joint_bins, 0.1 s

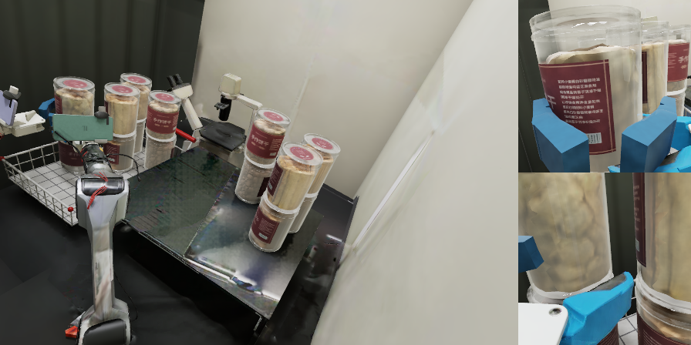R joints 53 119 -86 -17 -31 161, 395 288 234, 45 89 -5, 88 -45 -15, 120. L joints 41 58 -24 59 -57 96, 382 313 287, 98 -14 12, -13 -99 -9, 119. Camera -252 -529 800, 84 21 -51, 39 -87 29

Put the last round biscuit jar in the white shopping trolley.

128 119 139 135 127 118 255 124 119 130 127 136 125 255
